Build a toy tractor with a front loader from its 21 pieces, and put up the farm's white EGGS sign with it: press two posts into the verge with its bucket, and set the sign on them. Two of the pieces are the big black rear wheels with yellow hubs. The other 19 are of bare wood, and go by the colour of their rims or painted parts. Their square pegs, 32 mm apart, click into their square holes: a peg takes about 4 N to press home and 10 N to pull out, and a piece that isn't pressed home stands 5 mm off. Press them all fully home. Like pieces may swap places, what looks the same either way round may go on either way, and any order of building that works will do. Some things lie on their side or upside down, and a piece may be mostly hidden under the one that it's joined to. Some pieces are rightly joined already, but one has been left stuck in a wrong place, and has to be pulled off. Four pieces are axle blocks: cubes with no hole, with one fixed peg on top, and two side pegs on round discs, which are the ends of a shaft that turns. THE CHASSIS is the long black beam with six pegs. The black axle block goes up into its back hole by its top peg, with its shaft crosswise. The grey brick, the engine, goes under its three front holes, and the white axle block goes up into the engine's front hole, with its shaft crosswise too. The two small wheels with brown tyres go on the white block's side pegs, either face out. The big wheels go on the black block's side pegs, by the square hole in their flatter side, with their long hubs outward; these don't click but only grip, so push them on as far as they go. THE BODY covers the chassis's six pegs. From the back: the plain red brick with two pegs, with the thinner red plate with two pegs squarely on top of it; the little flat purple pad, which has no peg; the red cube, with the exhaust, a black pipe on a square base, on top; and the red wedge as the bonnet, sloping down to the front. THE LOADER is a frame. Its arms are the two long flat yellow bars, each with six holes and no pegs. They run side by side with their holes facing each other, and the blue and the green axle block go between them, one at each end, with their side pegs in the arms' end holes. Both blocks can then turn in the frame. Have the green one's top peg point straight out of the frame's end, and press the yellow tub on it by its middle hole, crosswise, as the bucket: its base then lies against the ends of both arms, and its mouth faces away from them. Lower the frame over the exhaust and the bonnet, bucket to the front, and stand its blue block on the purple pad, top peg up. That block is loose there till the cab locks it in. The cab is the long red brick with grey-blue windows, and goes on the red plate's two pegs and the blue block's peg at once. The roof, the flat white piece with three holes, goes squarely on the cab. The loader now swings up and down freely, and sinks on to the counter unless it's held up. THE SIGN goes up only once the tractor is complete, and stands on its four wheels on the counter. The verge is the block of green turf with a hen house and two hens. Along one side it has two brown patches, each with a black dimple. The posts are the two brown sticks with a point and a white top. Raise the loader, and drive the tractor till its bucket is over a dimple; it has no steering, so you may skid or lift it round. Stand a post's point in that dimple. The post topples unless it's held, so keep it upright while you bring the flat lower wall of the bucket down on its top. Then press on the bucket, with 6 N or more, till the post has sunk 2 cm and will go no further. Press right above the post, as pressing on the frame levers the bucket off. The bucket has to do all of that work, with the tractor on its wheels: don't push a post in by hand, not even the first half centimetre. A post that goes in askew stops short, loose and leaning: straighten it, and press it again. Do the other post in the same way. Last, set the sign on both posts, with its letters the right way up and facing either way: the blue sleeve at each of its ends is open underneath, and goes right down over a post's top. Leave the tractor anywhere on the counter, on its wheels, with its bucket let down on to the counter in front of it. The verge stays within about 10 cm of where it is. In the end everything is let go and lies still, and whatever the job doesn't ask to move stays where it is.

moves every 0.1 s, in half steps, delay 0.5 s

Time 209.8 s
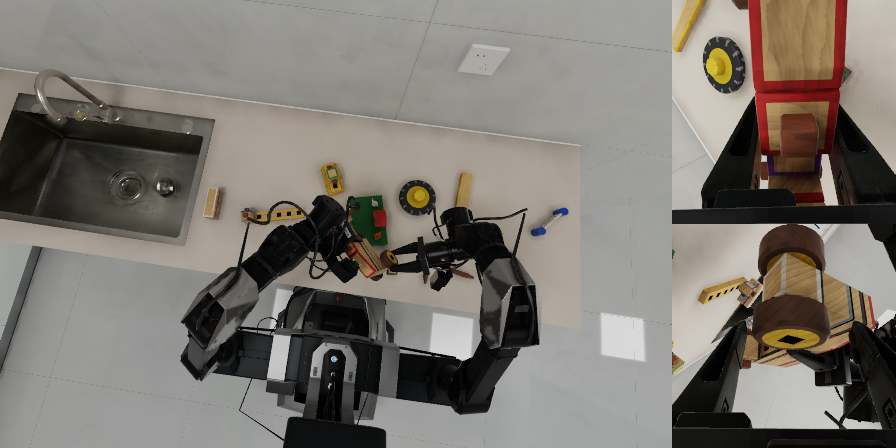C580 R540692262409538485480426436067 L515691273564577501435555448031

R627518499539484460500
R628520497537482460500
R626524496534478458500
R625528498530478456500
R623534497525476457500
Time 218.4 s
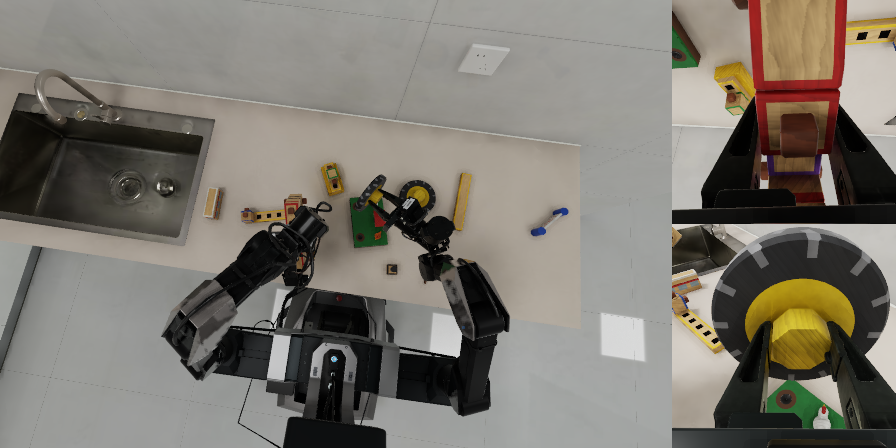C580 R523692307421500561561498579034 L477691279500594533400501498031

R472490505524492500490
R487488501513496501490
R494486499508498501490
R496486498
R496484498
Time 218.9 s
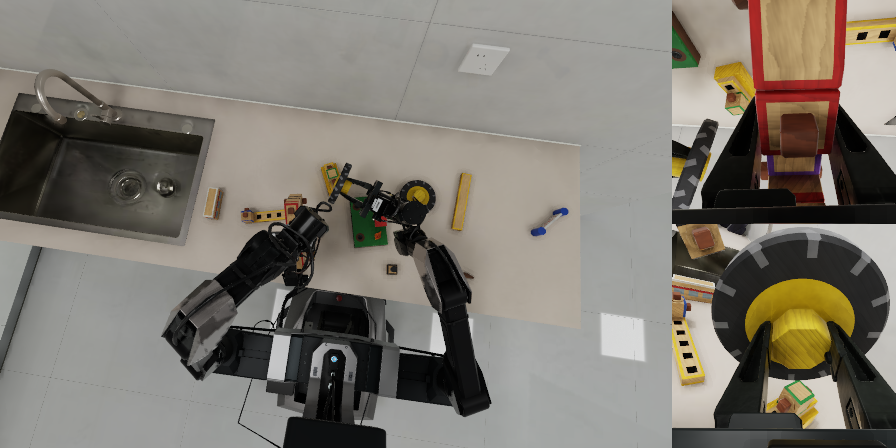C580 R506690312410483539543462582034 L477691279500594533400501498031

R496484498
R496484498
R498488499
R498492499
R498494499
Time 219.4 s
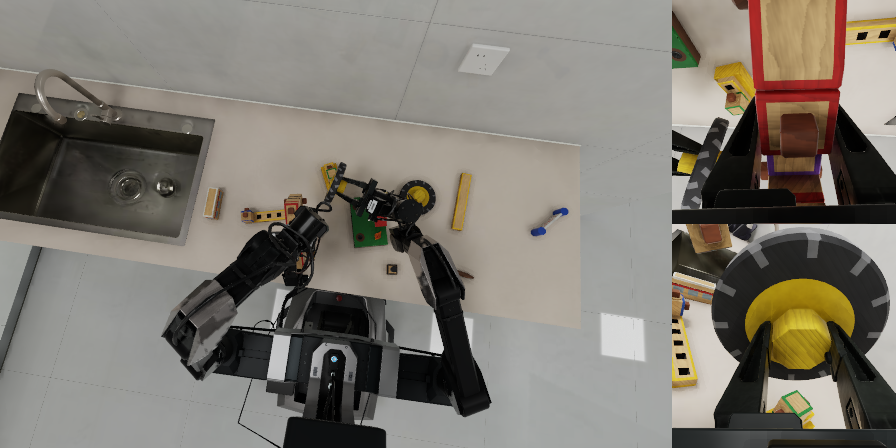C580 R505690312409482537541459581034 L477691279500594533400501498031

R500496500
hold
hold
hold
hold
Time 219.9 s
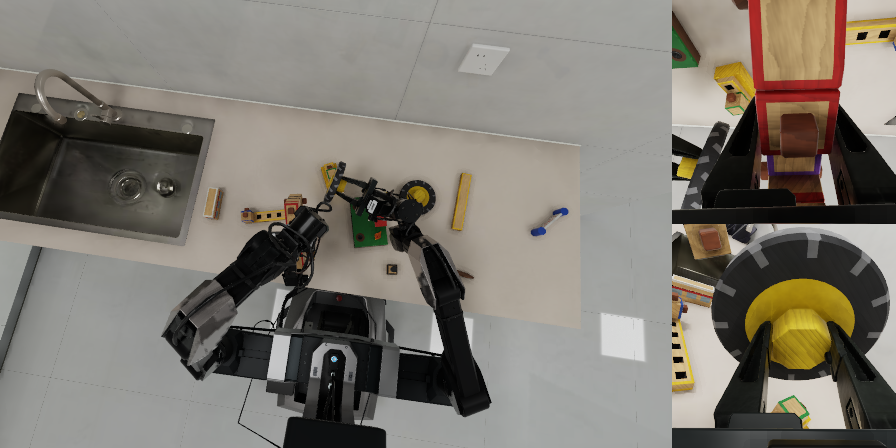C580 R504689312409480536541457580034 L477691279500594533400501498031

hold
R496498494499496497490
R491496490501494494490
R482492477501484487490
R474488465500474480490
R466482457501466477490
R464474454505460478490
R466476463504466486490
R468484477500474491490
R476498490499484493490
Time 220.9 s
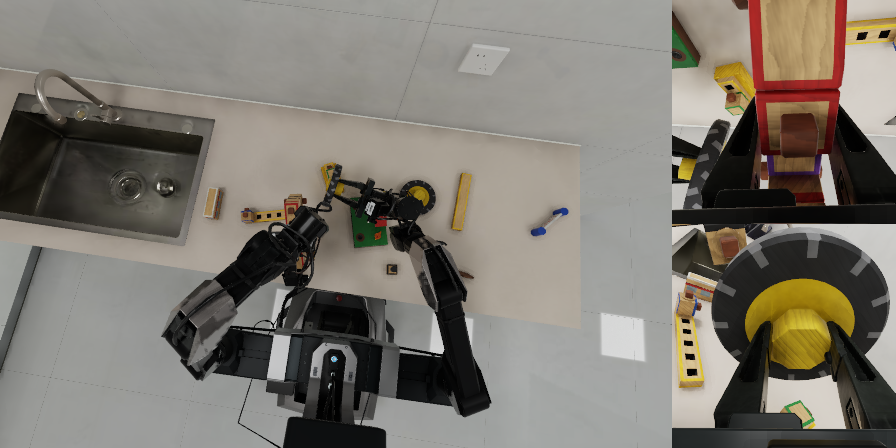C580 R501689308404488525528453584034 L477691279500594533400501498031

R482504496497492497490
R490510498
R495512498
R498512499
R498510499
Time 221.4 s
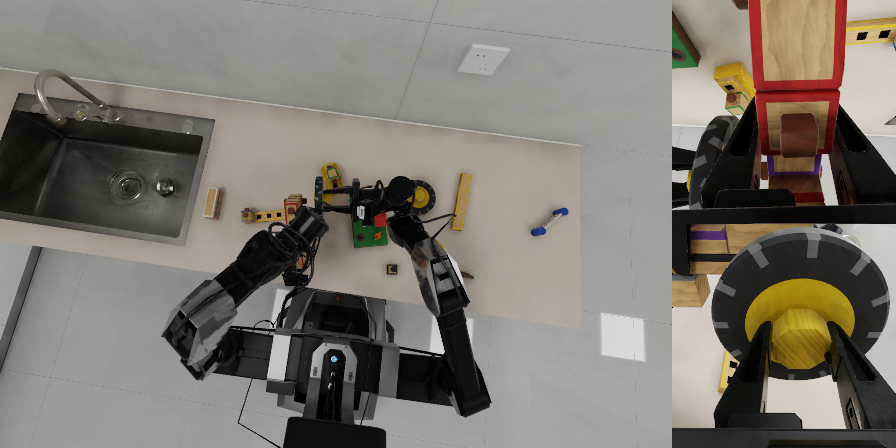C580 R494683300400499499500448585034 L477691279500594533400501498031

R498510499
R498508499
R500504500
hold
hold
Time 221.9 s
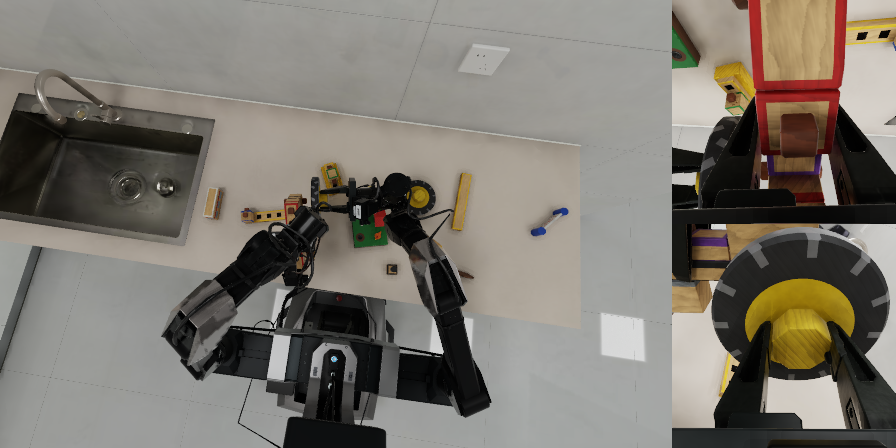C580 R493683300400500498499448585034 L477691279500594533400501498031

hold
hold
R496502500
R491502500
R487502499
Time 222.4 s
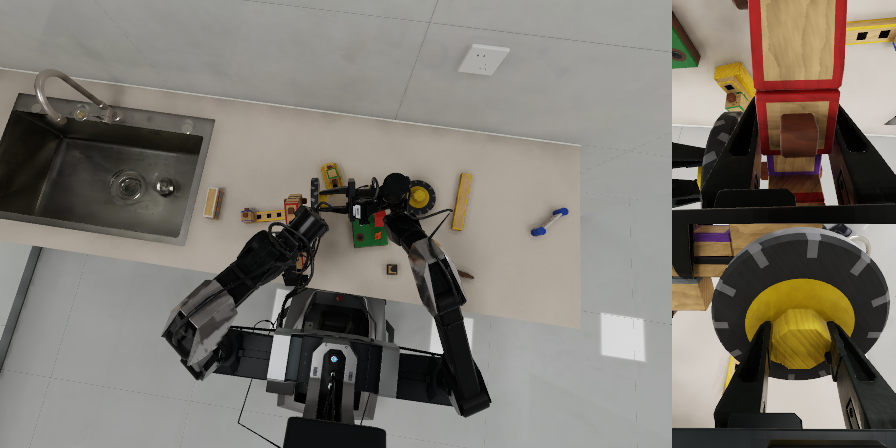C580 R493684300400500498498449586034 L477691279500594533400501498031

R487500499
R494500499
hold
hold
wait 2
R499500502
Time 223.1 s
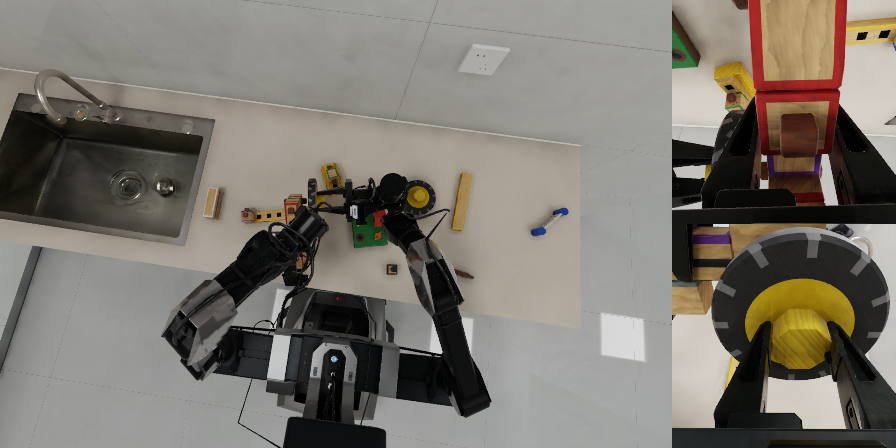C580 R491684300400500497498449586034 L477691279500594533400501498031

R497500503
R495500502
R491500500
R490500498
R492500499
R492498499
R494500499
R494500499
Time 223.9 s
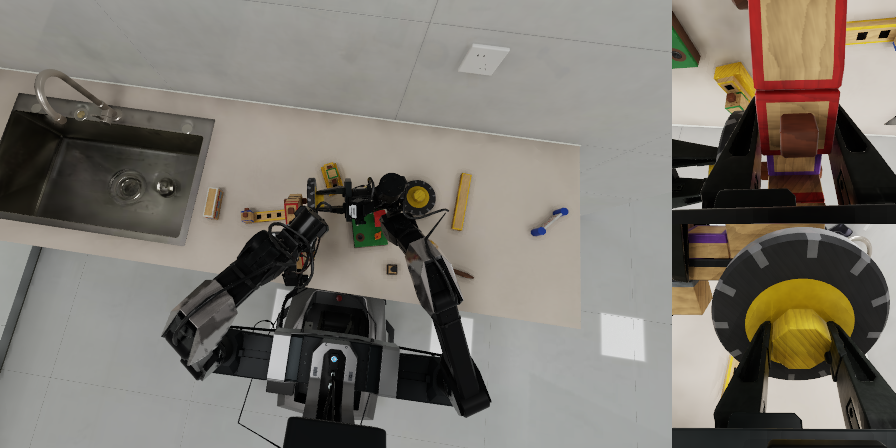C580 R490684300400500498498449586034 L477691279500594533400501498031

R496500498
hold
hold
hold
hold
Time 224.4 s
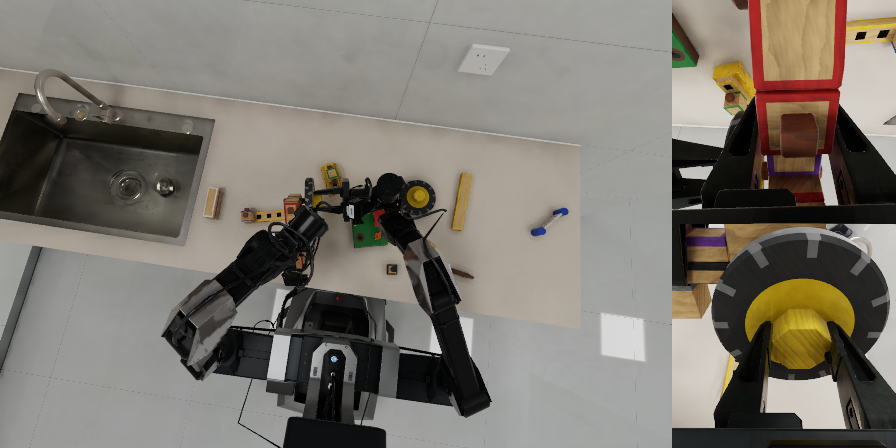C580 R489684300400500498498449586034 L476691280499594533400500497031

hold
hold
hold
R488500497500498500490 L505498498501502498490
R478500495 L511500496499504497490
R475500491502496501490 L513498495500506496490
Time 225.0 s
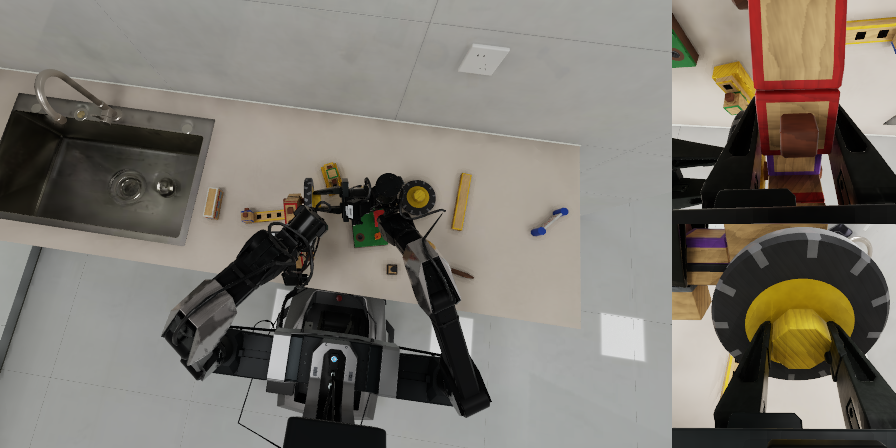C580 R488684300400500498498449586034 L476691280499594533400500497031

R477500488 L518498493500508496490
R477500483502494501490 L526498491499508493490
R477498483502494501490 L530496491500510491490
R479498484 L527496492501510494490
R479498484 L529496493501510492490
R478498481 L529496493501510492490
R479496482 L529496493501510494490
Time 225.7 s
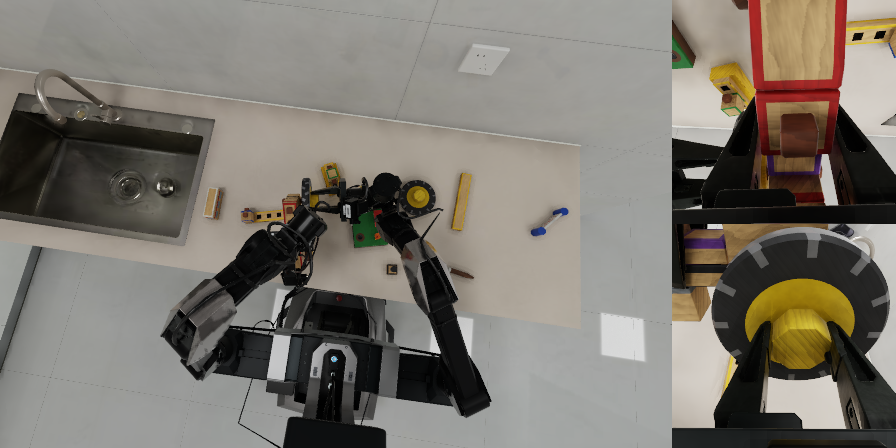C580 R486685300400500497497449586034 L476692279500595533400500498031

R487496490 L519496495502506496490
R493496495502498501490 L509494500503502499490
R498496499 L501496503
R503496503502502501490 L496496505504498502490
R501496503 L496496505
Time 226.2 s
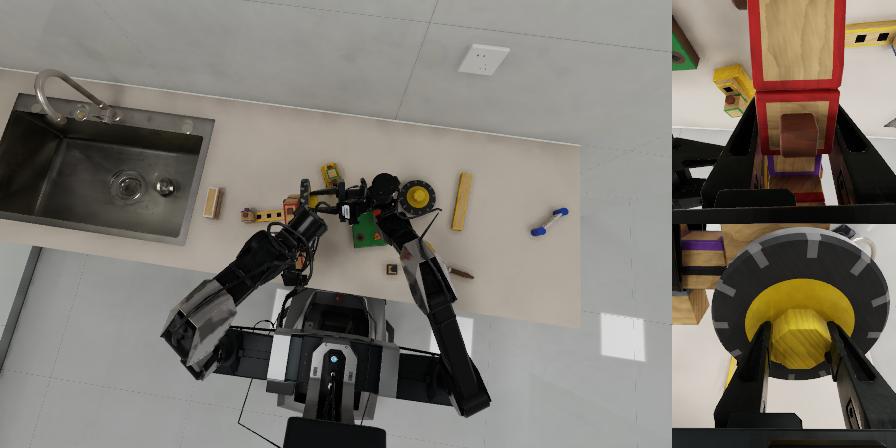C580 R486685300400500497497449586034 L476692279500595533400501498031

L495496502
L496496500
L496498500
L496498500
L496496500
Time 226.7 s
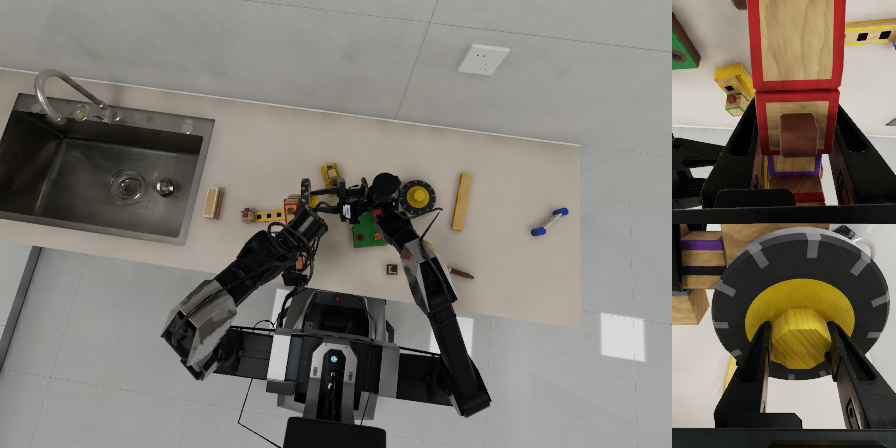C580 R487685300400500497497449586034 L476692280500594534400500498031

L496498500
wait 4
R500500500500500500517
R500500500500500500517
R500500500500500500515
R502506501
R502508501
R501506503
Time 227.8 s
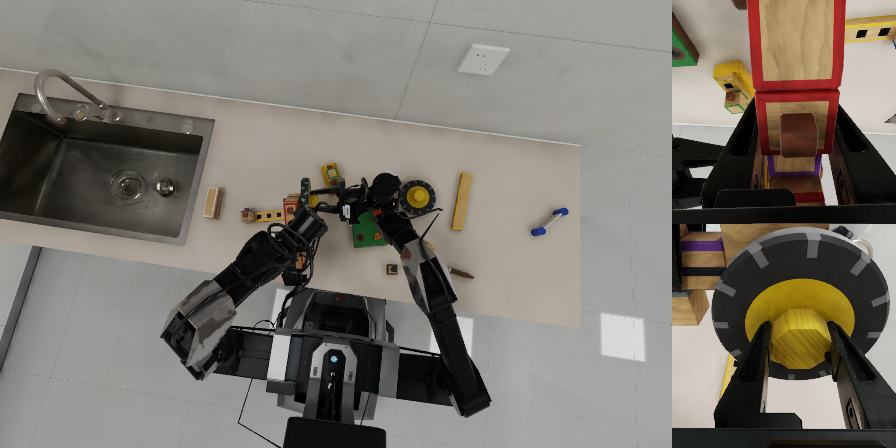C580 R487684300400500497498448586035 L476691280500594534400500498031

R502506501
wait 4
R514502502
R528500501
R555502504506508496500
R576496507513518495500
R594500510522536485500
R604506512533550475500
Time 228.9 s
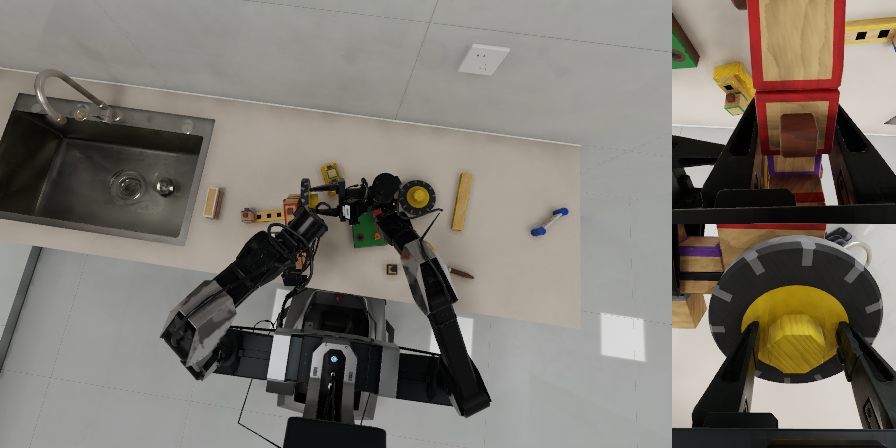C580 R487684300400499497498448585050 L476691279500594534400500498031

R611512507534550462500
R611516507533546453500
R608520508528538445500
R605524509527534438500
R603526510523526432500
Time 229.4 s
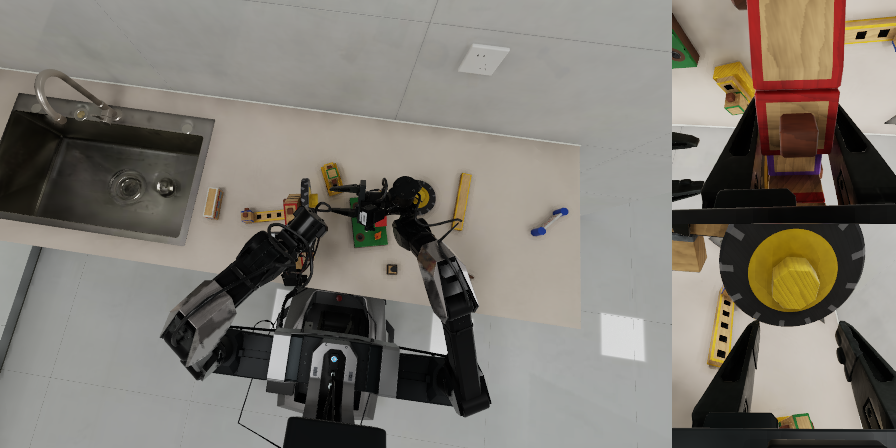C580 R504687302402509520509434575050 L476691279500594534400500498031

R597528507519520427500
R594530510512512422500
R590530513509504419500
R588528519503498418500
R583534519498494419500
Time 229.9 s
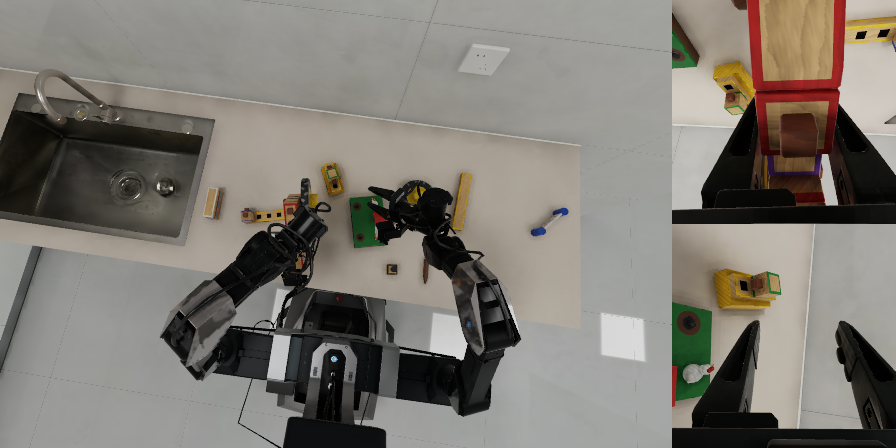C580 R530695306429543556489415551050 L476691280500594534400500498031

R576542520489486419500
R571554518481482418500
R552552521480482430500
R534550517479482443500
R516538513484488462500
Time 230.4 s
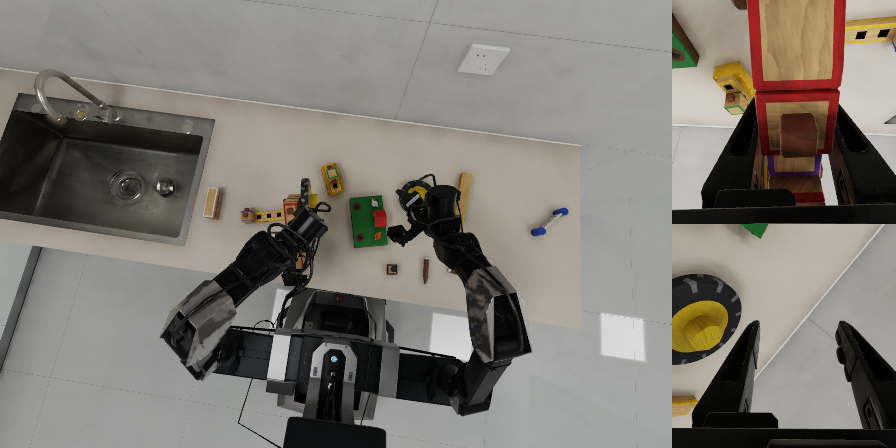C580 R553704308476574562433441545050 L476691280500594534400500498031

R504528511490492478500
R499514506496494489500
R498504504
R497498503
R497498503
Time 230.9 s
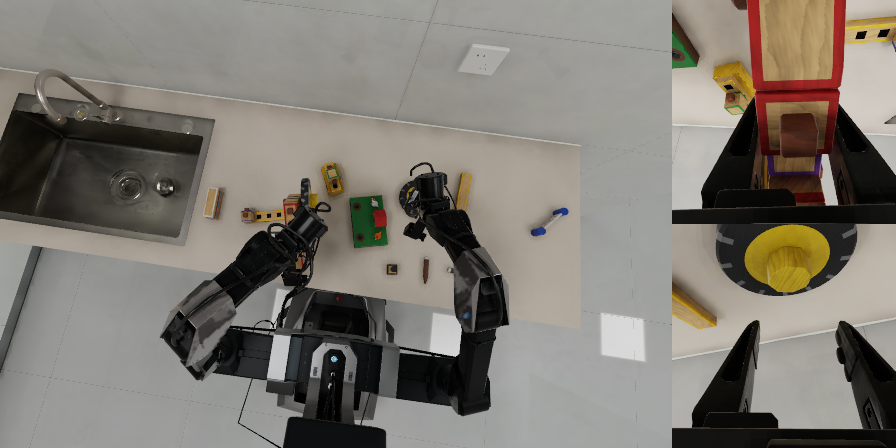C580 R567716312515586549408494539050 L476691280500594534400500498031

hold
hold
hold
hold
hold
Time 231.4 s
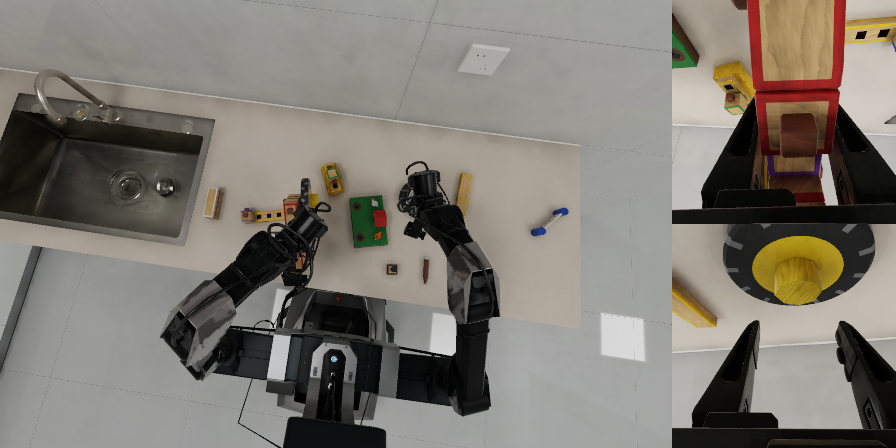C580 R567717312518586547407499537050 L476691280500594534400500498031

hold
R502500501500508500509
R503500499499518502509
R500500500499528502505
R500500500498534499500
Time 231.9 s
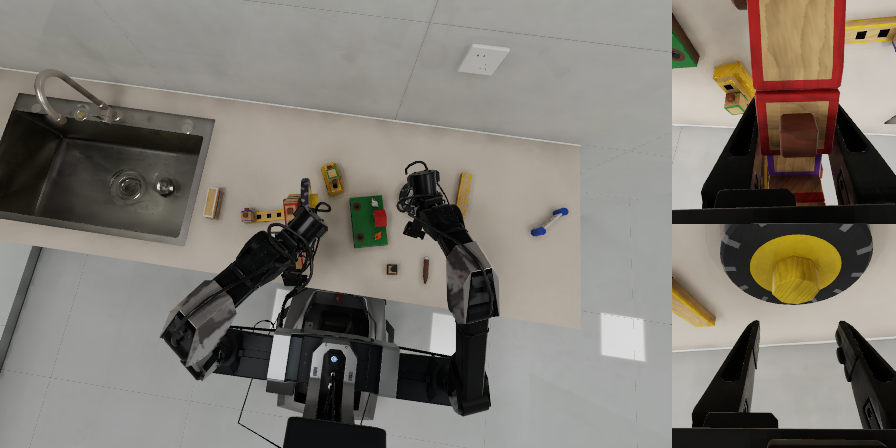C580 R567717313518586548407499536050 L476691280500594534400500498031

R497502503501526498500
R497506503501514498500
R498506499500506500500
hold
hold
hold
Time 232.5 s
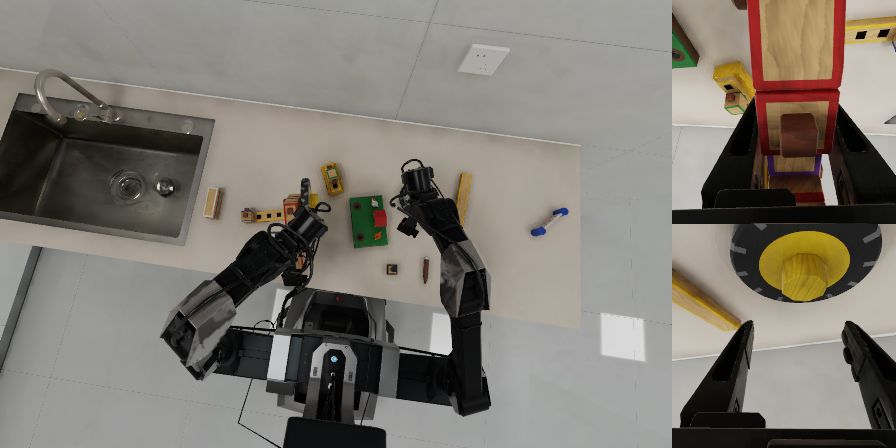C580 R568717312528586542417499556058 L476691280500594534400500498031

R502516505
R504534511
R508554512
R510568513496502500500
R511558509
R509544508
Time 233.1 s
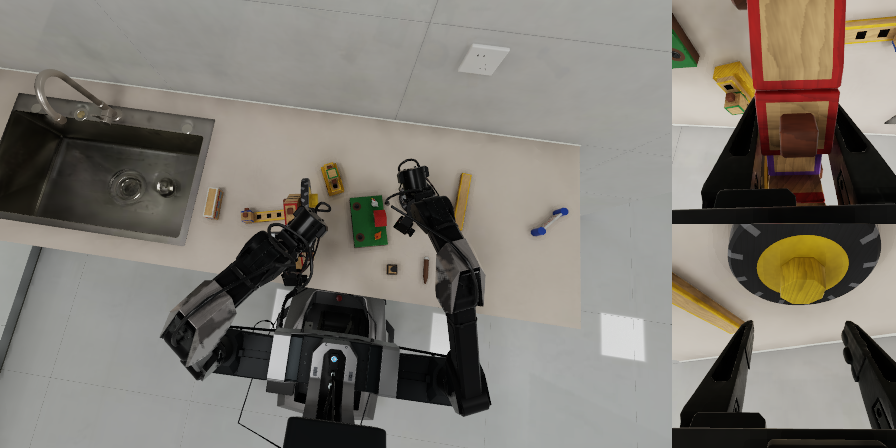C580 R567717313529586542419499558058 L476691280500594534400500498031

R504518506
R503504503
hold
hold
R504500502
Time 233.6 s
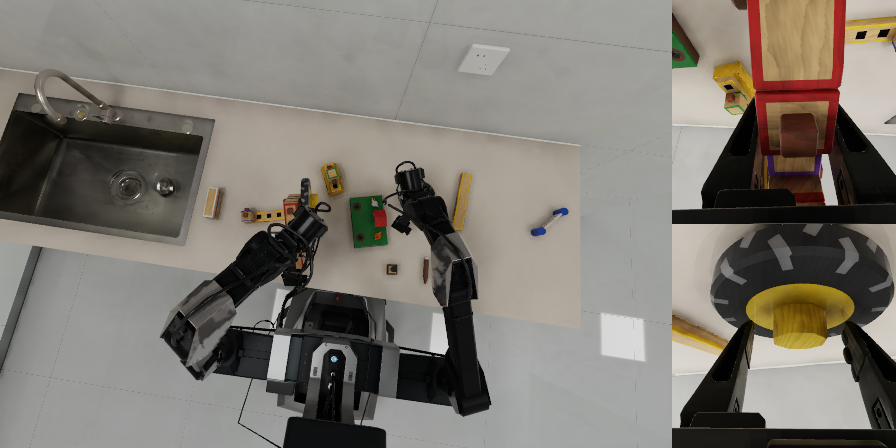C580 R568730315530587539419501559058 L476691280500594534400500498031

hold
hold
hold
hold
hold
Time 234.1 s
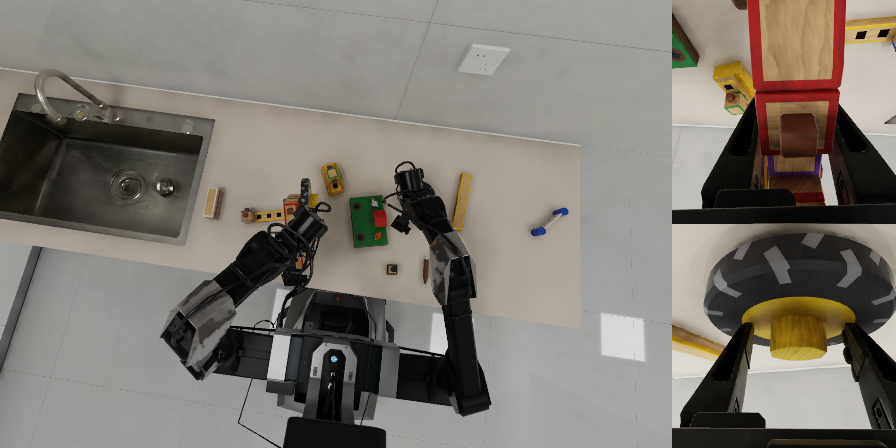C580 R568730316530587540419500559058 L476691280500594534400500498031

hold
R500498500500500500460
R500498500500500500460
R500498500500500500460
R500498500500500500467
R499498502500500500467
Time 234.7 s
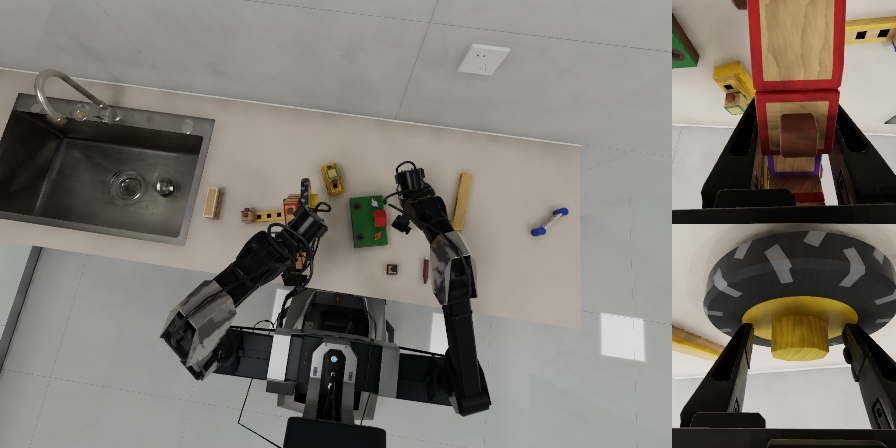C580 R568730316530587540419500559058 L476691280500594534400500498031

R499500502501500498467
hold
hold
hold
hold
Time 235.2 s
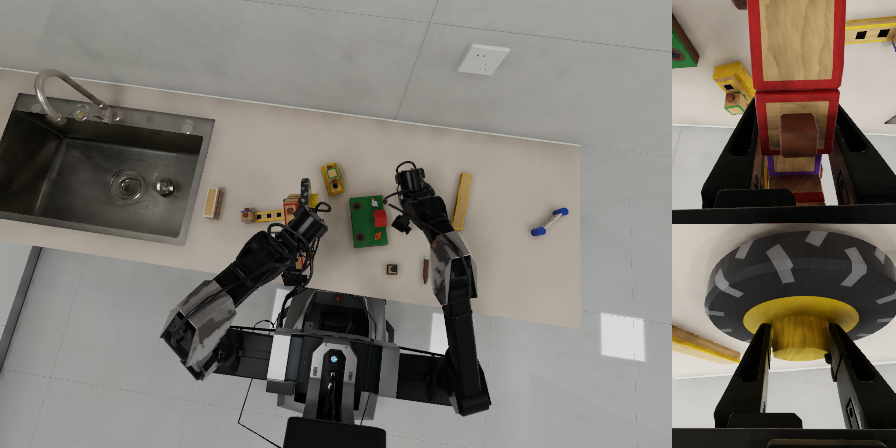C580 R568730316530587540419500559034 L476691280500594534400500498031

L502500501497494497490
L501500503496490494490
R500486500 L502500505493478486490
R500474500 L500502509491466481490
R497446501503502503490 L500502511488456477490
R497420503508504506490 L500504511485452474490
R478396490518508514490 L500504511483450473490
R462382477524512519490 L499502513483450473490
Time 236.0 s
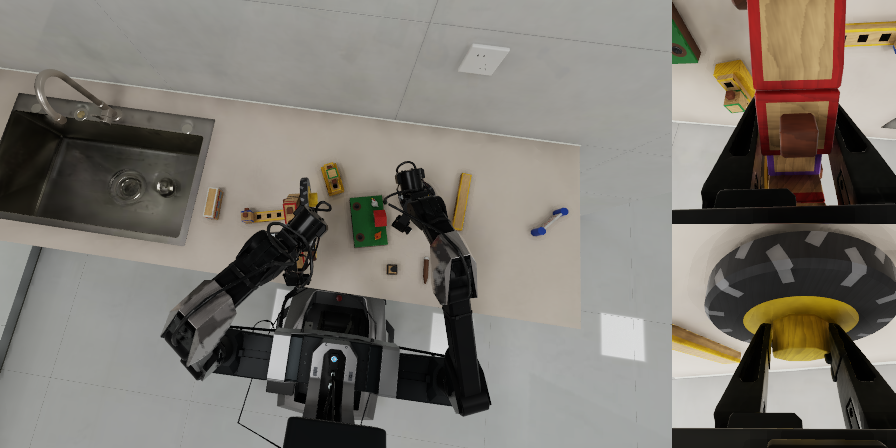C580 R569730315530587540419501559034 L477691280502595532401506490031

R441384455525514522490 L501502513483450475490
R427394446525512524490 L501502513481450474490
R421410437521510527490 L502502512480450476490
R419418436520512528490 L500502511480450476490
R415428435520512528490 L500502509477450477490
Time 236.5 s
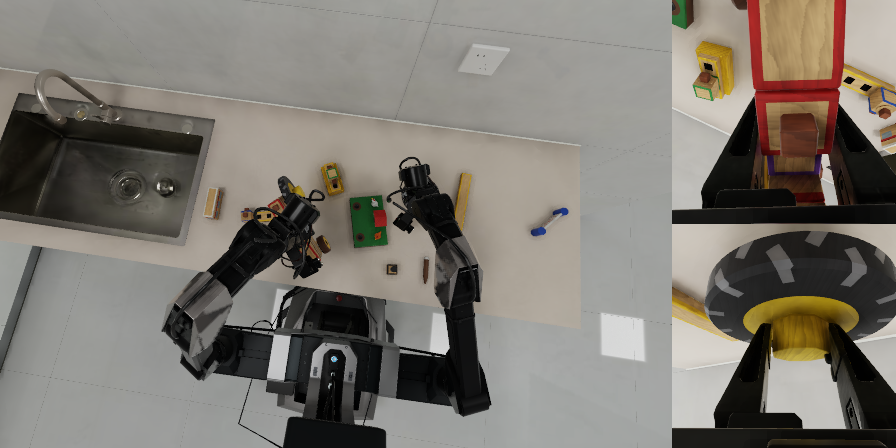C580 R567715313527586543424492564034 L477691282512596524418523447031

R409434434520510530490 L500502511477450477490
R405440432517510531490 L502504512475452478490
R404444434514510532490 L502504512475452478490
R399452436514508532490 L502502512475452478490
R398458438513508534490 L500502511473452477490
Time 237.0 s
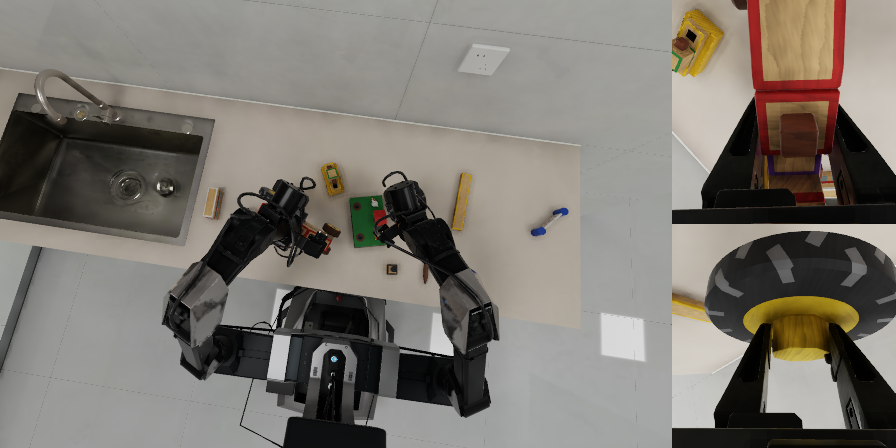C580 R549696299516582555439465571034 L478691285525596516458525413031

R394466443511508535490 L502502512472452479490
R392472447510510537490 L502502512470452478490
R388484458507508538490 L502502510470454478490
R384494467506506537490 L500502509468454479490
R396508488503506532490 L500504509465454480490
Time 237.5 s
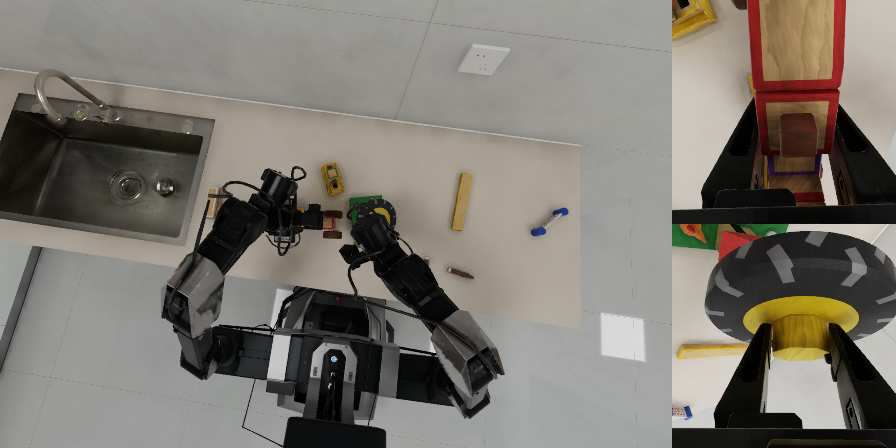C580 R526685284500578563460442572034 L479691287538592509504508400031

R411518503501504527490 L502504510465456480490
R441522511501502518490 L502502512465456480490
R463514514502502512490 L502502510465458480490
R481502509501500507490 L500504509469464482490
R489492506 L501504507471470485490
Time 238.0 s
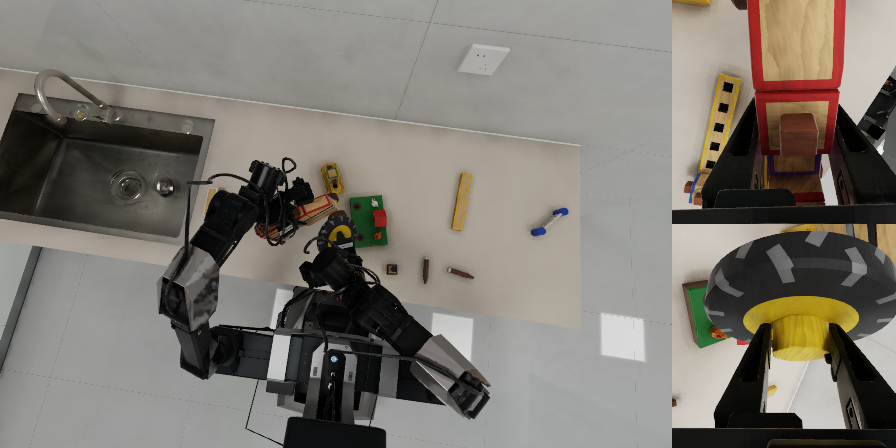C580 R501683274483572567487431571034 L479691290550586505545478414031

R494490504 L501504503479480489490
R495490502 L502502501486488492490
R495490502 L501502498492496494490
R495490502 L502502496495500498490
R497492503 L502502496
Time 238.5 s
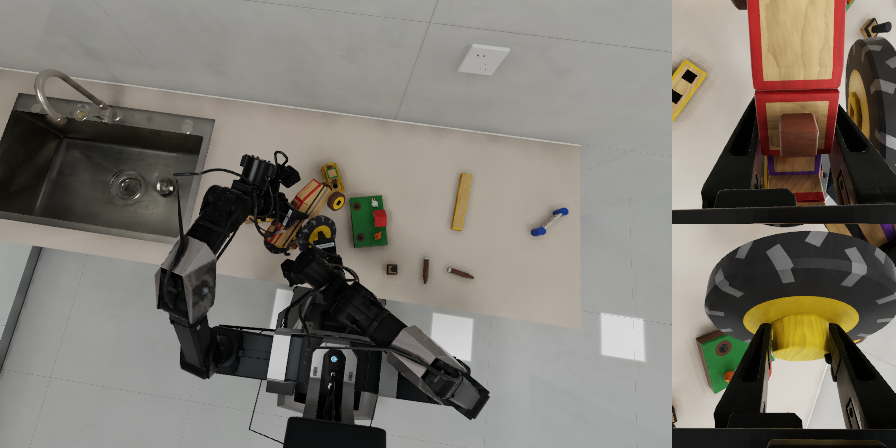C580 R493688276480572567493431572034 L480690293561579503566450444031

R497494501 L502500496
L502500496
hold
hold
hold
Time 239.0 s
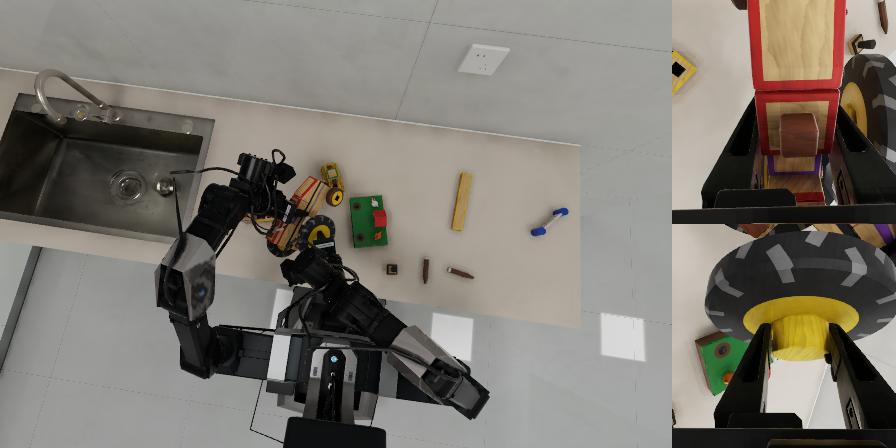C580 R492687276479571567493430571034 L480691293563577502568446450031

hold
hold
hold
R496502494
R493502486
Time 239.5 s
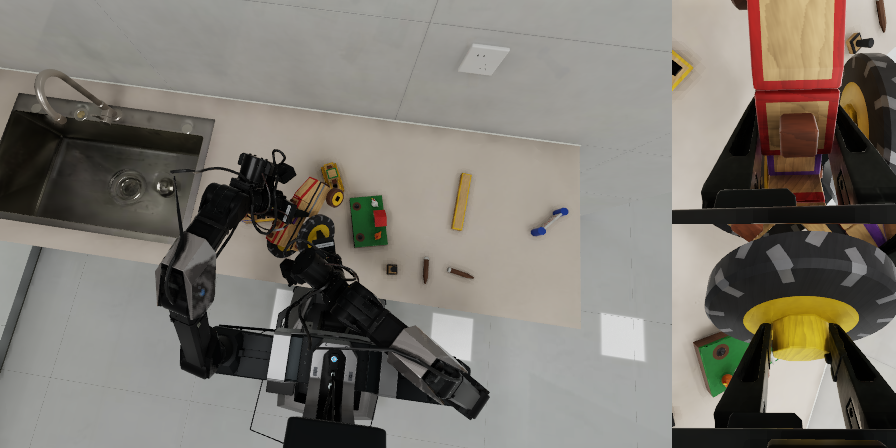C580 R492687276478571568494430571034 L480691293564577501567445451031

R481504468
R471506450499500502490
R466514453
R465518465499496502490
R475518487
R485520500
R494518504
R497510503
R499504502
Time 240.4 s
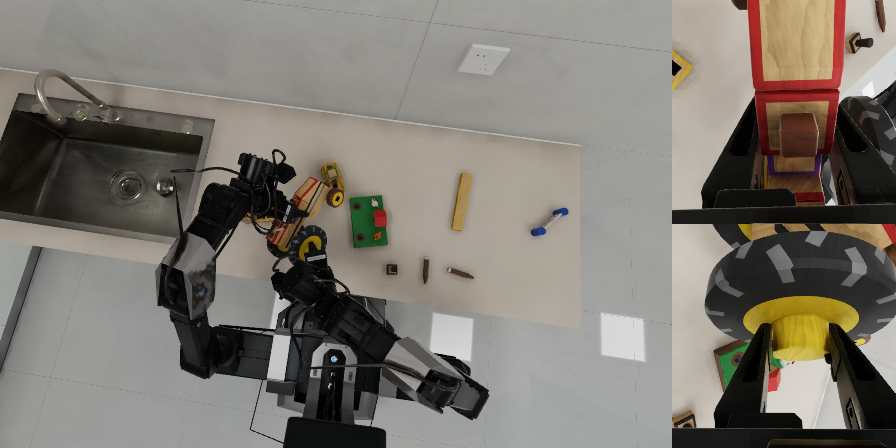C580 R485687268475569568495430571034 L480691293564577501567445451031

hold
hold
hold
R501504503
R505504504
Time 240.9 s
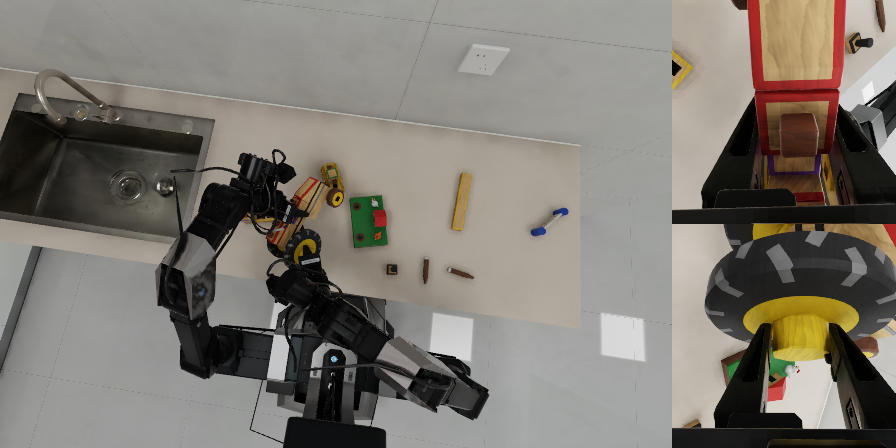C580 R483690267476570567494430571034 L480691293564577501567445451031

R503502503
R504502502
hold
hold
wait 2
R502504501
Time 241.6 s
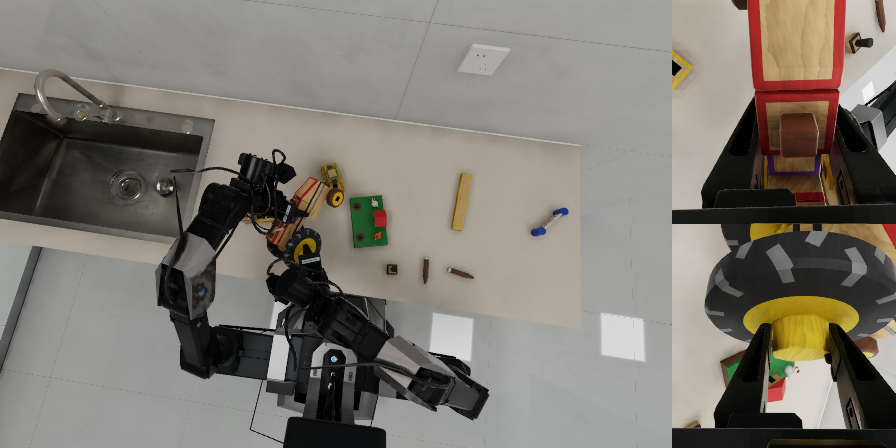C580 R484690268476570567495430571034 L480691293564577501567445451031

R499504502
R499504502
R497506503
R494508504
R494510504
R494508504
R495506502
R497504503
R497502501
